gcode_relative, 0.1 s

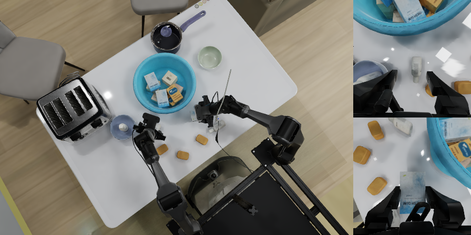R 398 -82 83, 21 36 -91, 89 -46 2, 51. L 481 158 98, 22 -21 -95, -85 -52 -8, 63. Camera 299 137 1258, 13 -10 -99, -61 -80 0

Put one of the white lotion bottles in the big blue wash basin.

T1 G91 G1 X0.2 Y-0.3 Z-0.5 A0.0 B0.0 C0.0 S47.5
T2 G91 G1 X0.1 Y0.4 Z-0.1 A-0.1 B0.1 C0.2 S62.4
